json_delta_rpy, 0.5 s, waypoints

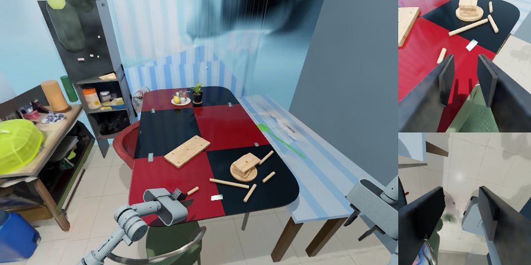R 501 -538 178, -2 7 -100, -93 -37 -1, 44. L 642 54 139, 58 -54 -61, -69 -72 -1, 30. Base. Head 0 36. Camera 166 1 836, 81 1 -59, 1 -100 0

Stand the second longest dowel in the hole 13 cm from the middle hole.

{"left": {"position": {"x": 0.0, "y": 0.2, "z": 0.2}, "grip": 0.35}, "base": {"forward": 22.4, "left": -11.7, "turn_left": 1.4}}
